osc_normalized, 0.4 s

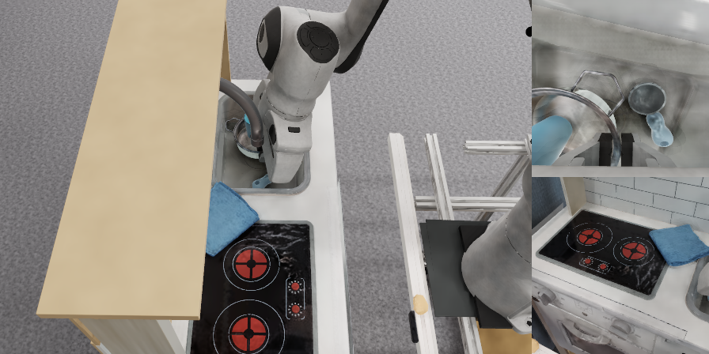R 393 -257 -18, 30 4 -95, -19 98 -2, 7. Camera 379 326 783, 1 -55 -84, -100 -2 0

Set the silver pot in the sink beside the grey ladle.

[-0.001, 0.003, 0.003, -0.006, 0.007, 0.000, 1.00]
